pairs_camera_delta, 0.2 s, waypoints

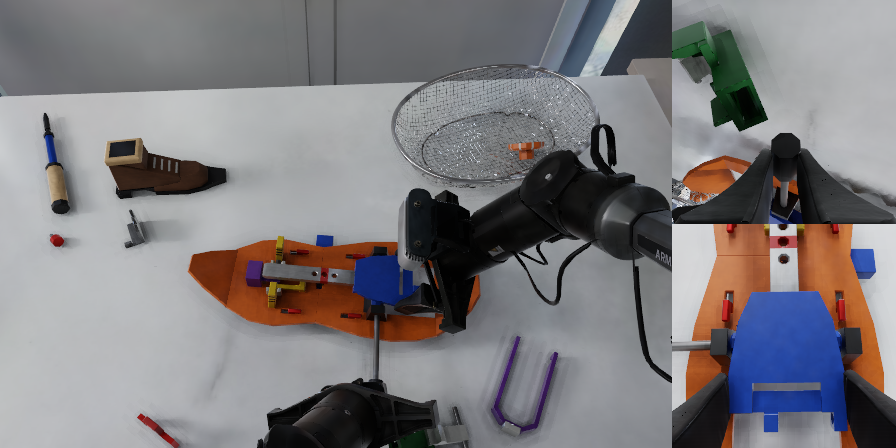R 84 65 656, -57 40 72, 7 -84 53, 66. L 38 184 585, 35 1 93, -92 16 35, 16. Camera 643, 0 -56 -83

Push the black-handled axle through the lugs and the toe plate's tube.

R: position x=-5 y=+5 z=-2 rotation rx=-1.4 ry=-0.3 rz=+0.8 grip=-41 | L: position x=+1 y=-1 z=-4 rotation rx=+0.9 ry=-2.0 rz=-3.1 grip=-16
